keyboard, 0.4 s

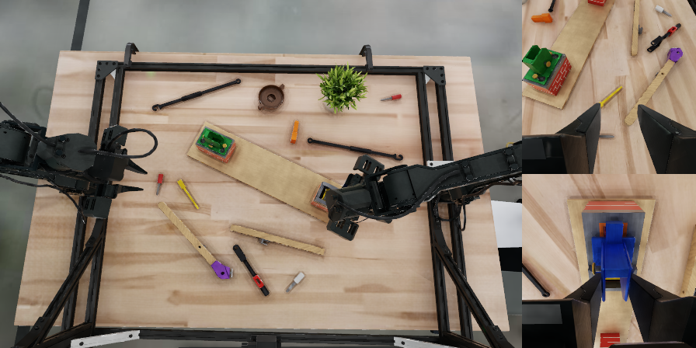R 190 811 130, -23 96 13, -45 2 -89, 23. L -266 724 154, 65 75 -9, -13 0 -99, 33. Camera 913, 0 97 23, 100 0 0

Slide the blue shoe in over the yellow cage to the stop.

R> a10 w4 x23
